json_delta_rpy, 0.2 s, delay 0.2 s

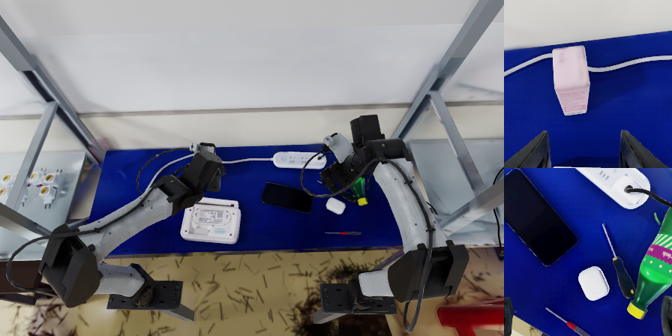R 305 -245 208, 32 19 -93, 59 -80 4, 98. L 329 134 174, 72 -4 -69, -7 -100 -2, 46. Camera -132 -18 972, 51 2 -86, 2 -100 -1

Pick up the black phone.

{"right": {"position": {"x": 5.1, "y": 16.3, "z": -16.2}, "rotation": {"roll": -0.8, "pitch": 0.6, "yaw": 5.7}}}
